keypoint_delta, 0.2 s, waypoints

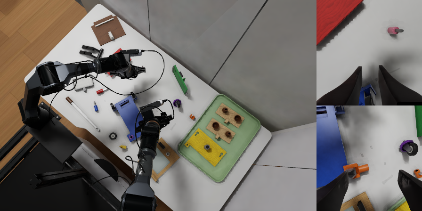R -17 1056 169, 7 92 39, 93 -20 31, 75. L -134 1101 393, 9 99 11, 99 -10 6, 25. Camera 1191, 0 98 22, 100 0 0

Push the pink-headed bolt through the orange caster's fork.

R500493498497498508507494507 L509498498503493529512492544
